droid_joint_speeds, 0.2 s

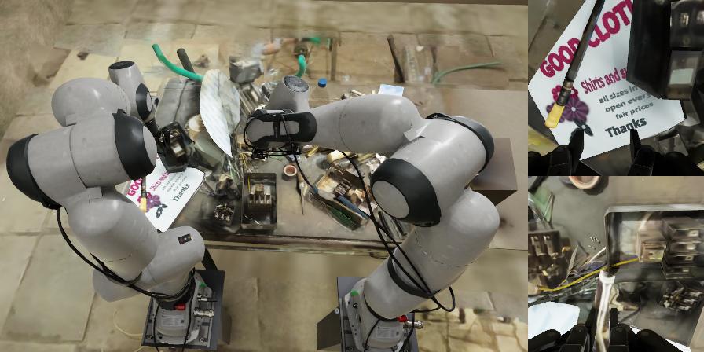R joints 31 8 8 -129 26 146 108, 432 97 189, 0 33 -94, -100 -1 0, 17. L joints 29 1 -12 -135 2 124 -24, 421 442 163, -20 -3 -98, 62 -78 -10, 50. Camera -197 24 1115, 50 3 -86, 5 -100 -1

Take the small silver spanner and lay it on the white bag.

[0.00, 0.00, 0.00, 0.00, 0.00, 0.00, 0.00, 1.00, -0.09, -0.12, -0.09, -0.01, -0.30, -0.14, -0.45, 0.44]
